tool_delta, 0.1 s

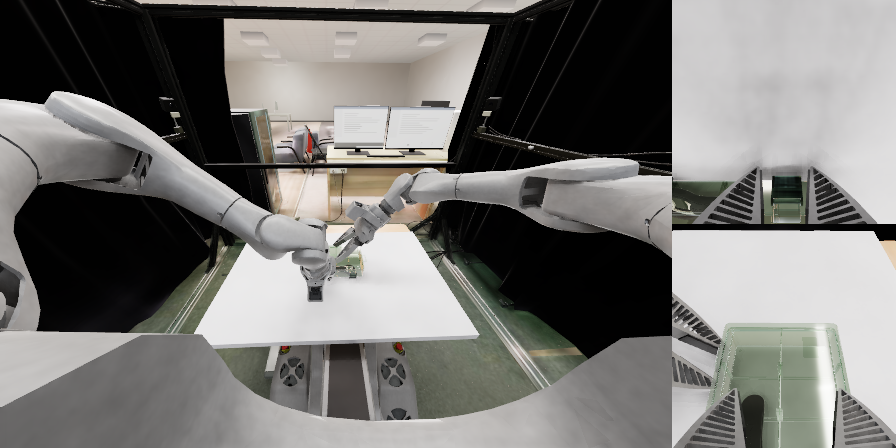R 6 482 547, -65 76 -1, -2 -1 100, 80. L -52 528 458, 0 87 50, -100 0 -1, 37. Base. Camera 548, 0 55 84, 100 0 0

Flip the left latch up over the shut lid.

R497497503501500500501 L500501501500500500496 B500500500
